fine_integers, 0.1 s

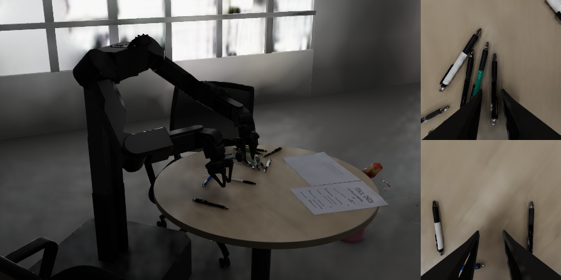R 502 -163 57, 33 -3 -94, -13 -99 -1, 42. L 498 164 29, 24 -26 -94, -76 -64 -1, 34. Camera 993 -1665 797, -32 88 -34, 94 34 0
50191,-16289,5662,30841,-1991,5210,4166,49837,16365,2881,26833,-12515,4966,3399

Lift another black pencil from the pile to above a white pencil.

50294,-16457,5869,30683,-1787,5340,4230,49287,15934,1784,26830,-12655,4671,3478
